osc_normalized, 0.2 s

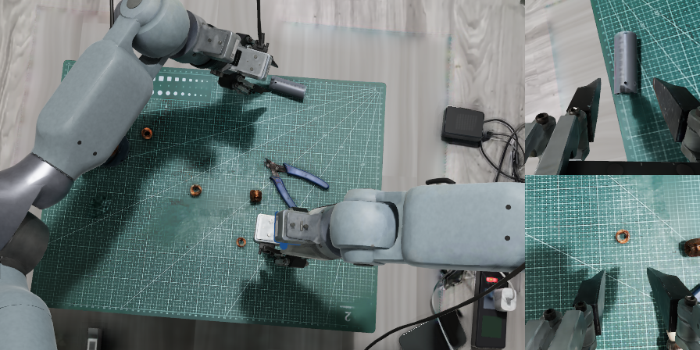R 298 -6 72, 1 42 -91, 100 0 1, 37. L 585 13 69, 5 -56 -83, -95 22 -21, 44. Camera 169 -5 1257, 20 1 -98, 7 -100 0

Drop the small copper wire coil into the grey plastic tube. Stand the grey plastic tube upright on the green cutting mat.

[0.000, 0.123, -0.073, -0.006, 0.014, 0.049, 0.39, -0.003, 0.003, -0.002, 0.004, -0.002, -0.001, 0.15]
